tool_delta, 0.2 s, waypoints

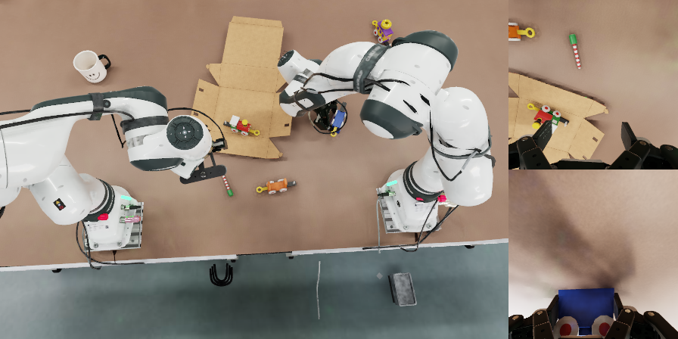R 294 1126 553, 59 76 -26, 40 0 92, 68. L -170 919 354, -6 96 26, -98 -1 -21, 89. Camera 1139, -1 95 31, 100 1 0

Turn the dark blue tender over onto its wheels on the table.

R499499499500500500460 L500500500500500500500
